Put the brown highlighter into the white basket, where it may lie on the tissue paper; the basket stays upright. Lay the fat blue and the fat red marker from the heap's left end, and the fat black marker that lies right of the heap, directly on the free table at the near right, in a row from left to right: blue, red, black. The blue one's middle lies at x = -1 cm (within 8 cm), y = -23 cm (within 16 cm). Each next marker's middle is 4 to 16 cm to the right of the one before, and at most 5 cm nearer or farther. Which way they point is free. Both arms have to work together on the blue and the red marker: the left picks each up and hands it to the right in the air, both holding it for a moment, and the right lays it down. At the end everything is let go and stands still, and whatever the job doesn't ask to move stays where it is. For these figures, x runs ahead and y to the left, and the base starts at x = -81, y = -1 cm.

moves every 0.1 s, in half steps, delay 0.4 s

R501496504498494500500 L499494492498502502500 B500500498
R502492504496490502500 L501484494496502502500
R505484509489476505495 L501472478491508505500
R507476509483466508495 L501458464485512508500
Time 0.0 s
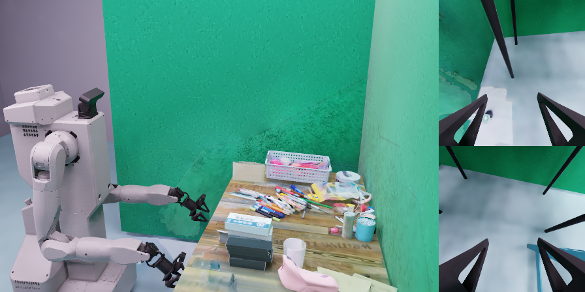C520 R463801617575565486491488401089e315767641 L484795756580561498487514402089e332766767 E500529

R511464509479458507491 L502446453483514510500
R515458506479456507494 L504440449483514510500
R513458506477452509491 L504438449481514510500
R514460512477450509495e542452372 L502442449481514510500
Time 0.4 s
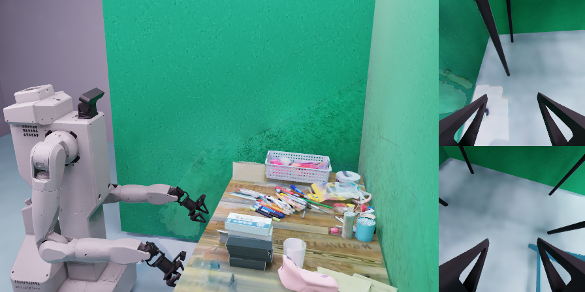C520 R463802623573568494504486401086e315766635 L482795752576565491483507402089e333766766 E500529

R514456514475446509492e550444375 L502442449481514510500
R516454514473446510495e561436379 L496444450482518514500e582442695
R520450512475446507491e568432388 L496440452478520519500e595432691
R523448509475446507494e574430404 L495434446477522521500e603424674
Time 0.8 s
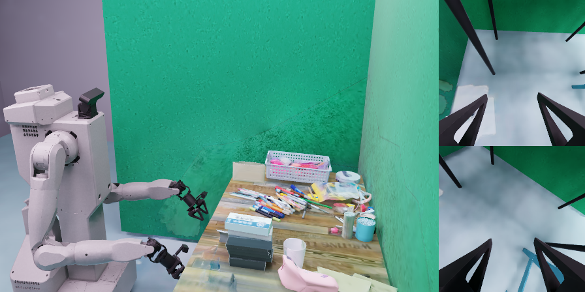C520 R464798628569572508534477409075e319760614 L480786739568569474473490404089e338766768 E500529

R525448505477450507491 L495432446485524522494e614414665
R525450507477452507495 L493436448495526521494e622404652
R522454513479450507492 L497442462512526517486e632390644
R520456518479448507495 L501446474526524511490e640378631
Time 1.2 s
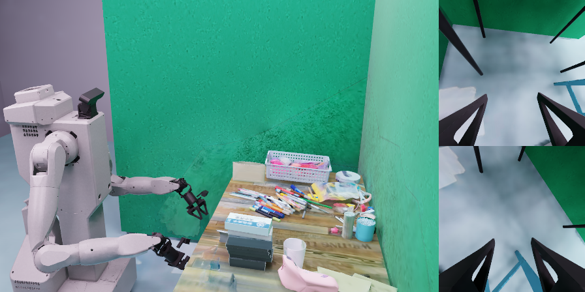C520 R464793635557580521566471431064e329751595 L480781730561569462467478408089e345762784 E500529

R522454517477448507491 L506448483533524506484e644368617
R525452519477448507494e581448484 L509450489539524505490e646362600
R525450521477446507491e584450493 L509454493543524505484e648352586
R525450523479446509495e585454501 L509456493545526504490e655338575
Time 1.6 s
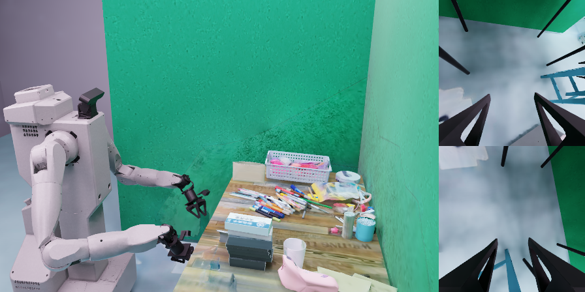C520 R466787639542586528587470461054e342740584 L477775720549573452458471414075e359753801 E500529

R525450525479446509492e582456510 L509456495547526504486e658328564
R526452527481446507495 L510456499549526504492e660314554
R524452531481448507491 L511460505547522502493e652314549
R522456531481452509494 L514462512544520500500e637324543
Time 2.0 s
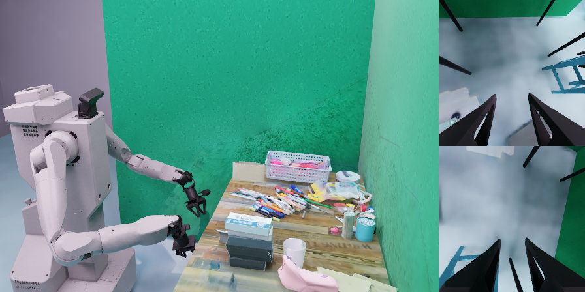C520 R467782644526592528597474496043e356732582 L476770714542579455450479416054e374740811 E500529

R520458530483452508492 L515468522538514501500e618334539
R520460532483452506495 L518472532534510500500e602344537
R518464528485456506492 L521474536528506498500e587356535
R518466528487460506495e561450520 L523476537522504497500e573370533
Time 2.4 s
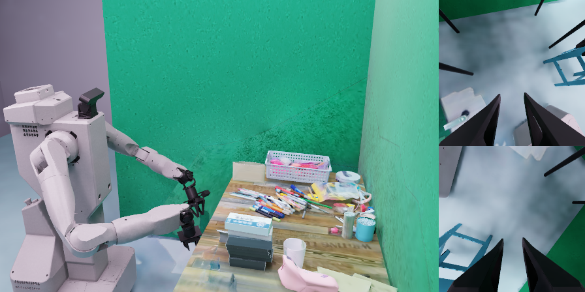C520 R469775649508597521592484535032e370725584 L475767709537584459442486419041e386730815 E500529

R515474520490472503500e549450508 L525476537518500496500e560382531
R513474510492480501500e538454501 L525476535514498496500e550396526
R516476498496492499500 L524478531509498495500e535422520
R509486495 L525476525505498495500e522446515
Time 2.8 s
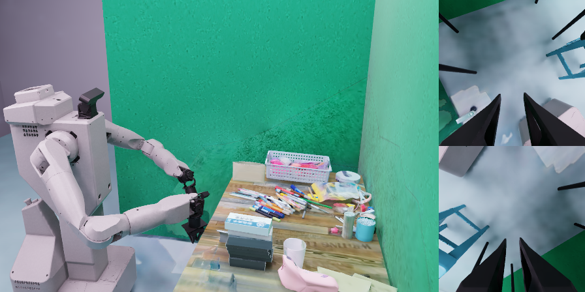C520 R471770655496599511577496564022e381719590 L474767708533588465438493422040e396718817 E500529

R501496496 L525476519503498494500
R496504497 L518482512
L507492507
L505496507
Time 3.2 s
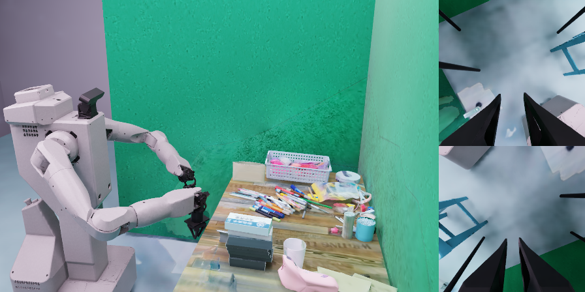C520 R473766658494600507569499572021e388713591 L474767710532590470436497423040e402707819 E500529

L507496507
L505496505
L502496504
L502498502
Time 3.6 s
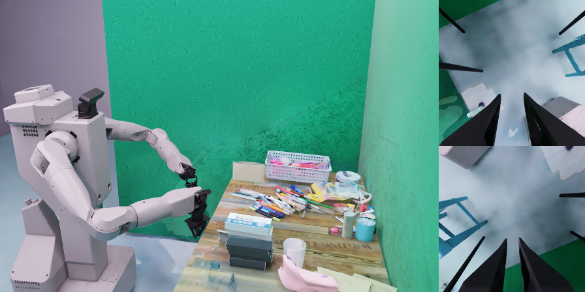C520 R473766658494600507569499572021e388712591 L477764712534589471437499422040e404704820 E500529

hold
hold
hold
R502486500e502486502 L500484500e500486500
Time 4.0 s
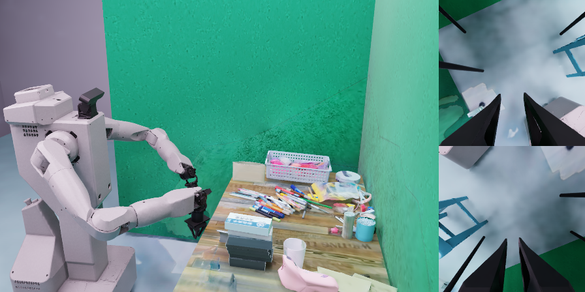C520 R473766657494600506569500572021e388712591 L477764712535589471437499422040e403703821 E500529

R500472500e502472502 L500470500e500472500
R500464500e500462502 L502458500e500462498
R508452501e499454508 L506454501e496458497
R506448501e497448508 L504454499e493452495
R502448502e497446508 L498456498e495450495
R502452500e495450509 L502454500e493452495
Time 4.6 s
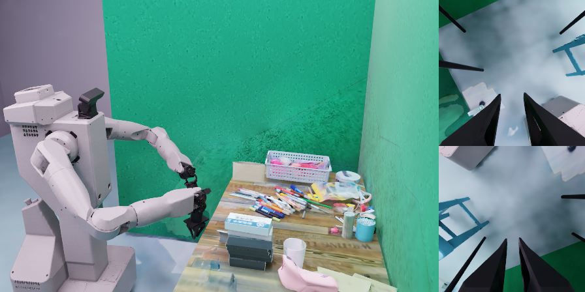C520 R471766657492600506569501572021e388711590 L476762712534590472437499422040e404701821 E500529

R502452500e495448511 L502454500e493450495
R502450502e497446508 L496456501e493450495
R502454502e495448511 L500454500e493452495
R502454502e495446511 L500454500e491450495
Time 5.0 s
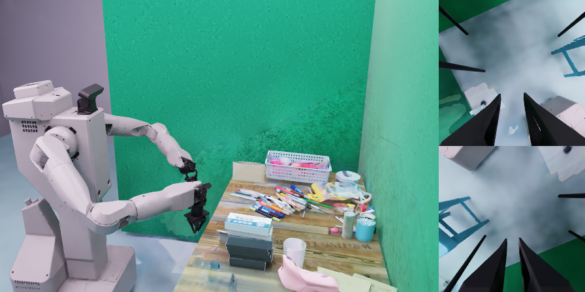C520 R473758657493600506569500572021e388704590 L477755712535589472437500422040e404695821 E500529

R502452502e495446511 L498456500e493450495
R502452502e495448511 L502452500e493450495
R502466500e493460511 L502468500e491464493
R502464502e495460511 L498470500e491464495
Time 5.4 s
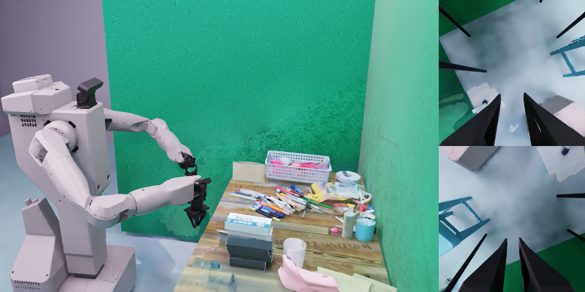C520 R472751657493600506569500572021e388697590 L477748713535589472437500422040e404688821 E500529

R500464502e495460509 L498466500e493462495
R498460502e495454509 L498460500e493454495
R502456502e495450509 L502454500e495452495
R502452502e495446511 L500454500e493450495
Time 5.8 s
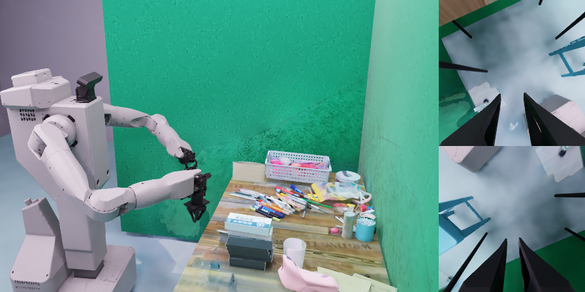C520 R473744657494600506569500572021e388691590 L477741713535589472437500422040e404681821 E500529

R502448502e497446508 L498454498e493450495
R504450501e495448511 L502454498e493452493
R502452502e495446511 L500454500e493450493
R502450504e495446511 L498454498e493450495
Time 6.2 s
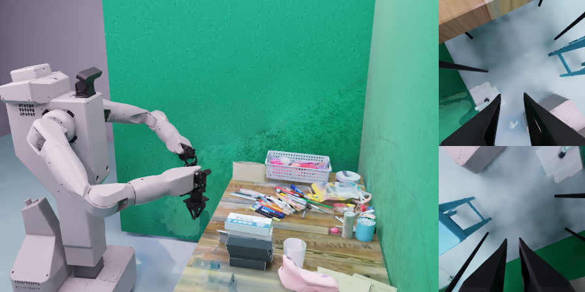C520 R472739657493600506569501572021e388685590 L477736713535589472437500422040e404675821 E500529

R502454502e495450511 L502454500e493452493
R500466502e493460511 L500468500e491464493
R502462502e495458511 L498470500e493464495
R500462502e495458509 L498468500e493462495
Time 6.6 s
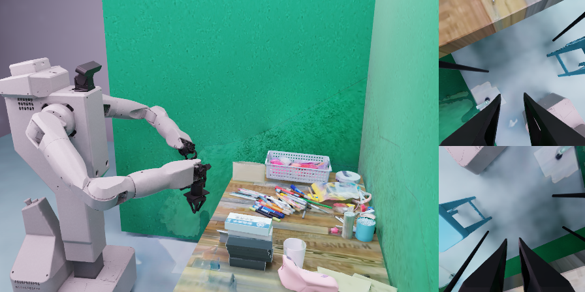C520 R473732657493600506569500572021e388678590 L477729713535589472437500422040e404669821 E500529

R498458502e495452509 L498460500e493454495
R502456502e495452511 L502452498e495452495
R502452502e495448511 L500454498e493450493
R502448504e497446508 L498454498e493450495
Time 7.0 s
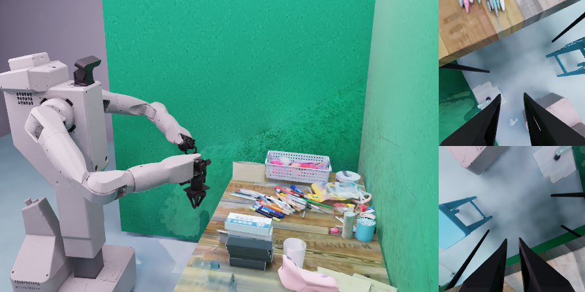C520 R473725657494600506569500572021e388672590 L477723713535589472437500422040e404663821 E500529

R502452502e497448510 L502454500e493452495
R502452502e495446511 L500454500e493450493
R502450502e495446511 L498456500e493450495
R502454502e495448511 L502454500e493452495
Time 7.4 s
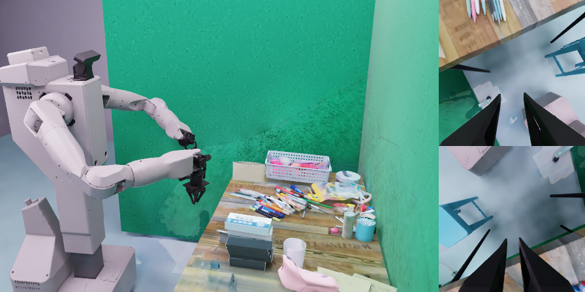C520 R472719657493600506569500572021e388666590 L477716713535589472438500422040e404656821 E500529

R502466502e493460511 L500468500e491464493
R502464502e495460511 L496470499e493464493
R500464500e495460509 L498466498e493462495
R498460502e495452509 L498460498e495454495
